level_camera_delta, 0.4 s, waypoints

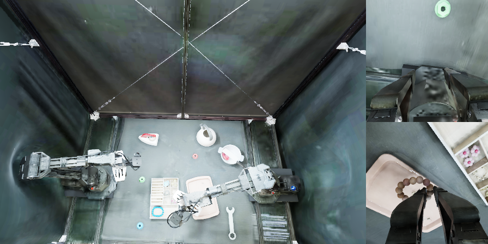R 51 1179 104, 3 100 1, -80 1 60, 8. L -300 1120 262, 0 100 0, 20 0 -98, 40. Camera 1251, 2 90 44, 100 -2 0

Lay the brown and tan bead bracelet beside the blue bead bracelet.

R392491464499435502492 L500500500500500500501
